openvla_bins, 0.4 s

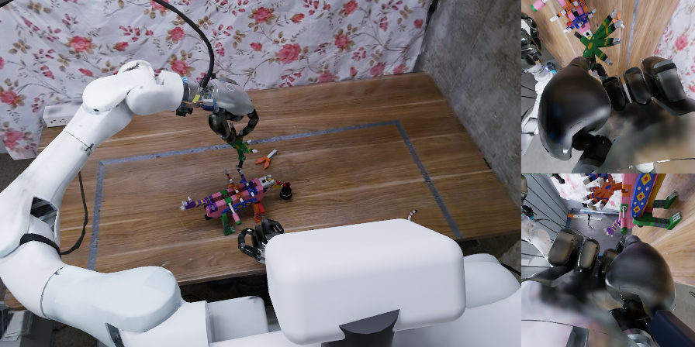R -42 154 1090, -69 -36 63, 68 0 73, 0, tips 7 -168 230, 6 -172 232, 9 -149 145, 31 -152 139, 49 -153 126. L -46 -85 983, 11 63 77, 67 -62 41, 5, tips -28 163 220, -28 177 218, -17 158 128, 3 162 122, 21 171 111. Camera 1060, 0 -62 -78

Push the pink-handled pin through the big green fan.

125 125 131 128 128 128 0 128 128 128 128 128 128 128 128 128 128 128 128 128 128 128 100 150 117 166 154 163 0 128 128 128 128 128 128 128 128 128 128 128 128 128 128 128
